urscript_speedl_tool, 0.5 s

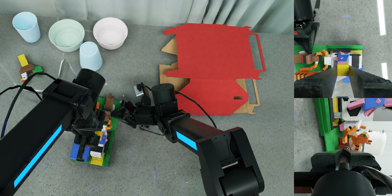R -34 795 290, -86 48 17, -47 -88 11, 0. L -73 720 205, 17 98 -2, -17 1 -99, 20. Camera 853, 8 91 40, 100 -8 0

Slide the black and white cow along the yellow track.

speedl(in_tool([0.000, 0.000, 0.000, 0.00, 0.00, 0.00]), a=5) # right
rq_move(255) # right
speedl(in_tool([0.001, -0.016, 0.000, 0.00, 0.00, 0.00]), a=5) # left
rq_move(232) # left
